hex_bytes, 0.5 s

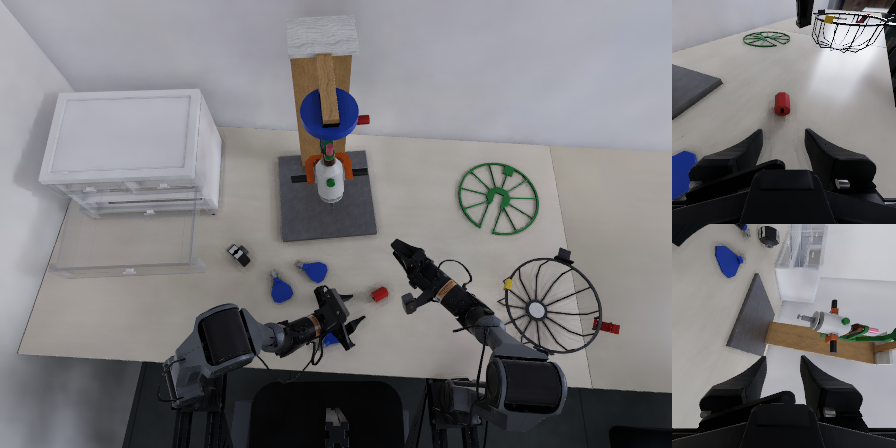R 161 912 303, -65 22 73, -22 -97 10, 43. L 65 1051 193, 73 55 41, 49 0 -87, 54. Camera 1088, 2 93 37, 100 -2 0

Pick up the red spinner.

80B7F67FE80F7FF7F4926800800800800800800741
